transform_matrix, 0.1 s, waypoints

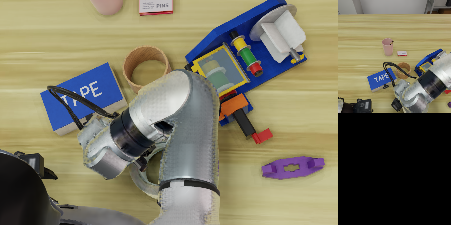R 203 -30 49, 19 -19 -96, -68 -73 1, 20. L 114 119 85, -5 -57 -82, 96 20 -20, 39. Camera 1 -204 877, 30 15 -94, 6 -99 -14
right matrix: 0.705 -0.684 0.189 0.203 -0.657 -0.730 -0.190 -0.030 0.267 0.010 -0.964 0.049; gripper: 0.020
left matrix: -0.278 0.960 -0.045 0.114 0.793 0.202 -0.574 0.119 -0.542 -0.195 -0.818 0.085; gripper: 0.039

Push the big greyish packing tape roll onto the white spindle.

right matrix: 0.704 -0.683 0.196 0.204 -0.656 -0.731 -0.188 -0.030 0.271 0.003 -0.962 0.067; gripper: 0.000
left matrix: -0.279 0.959 -0.045 0.114 0.795 0.205 -0.571 0.118 -0.539 -0.195 -0.820 0.085; gripper: 0.040
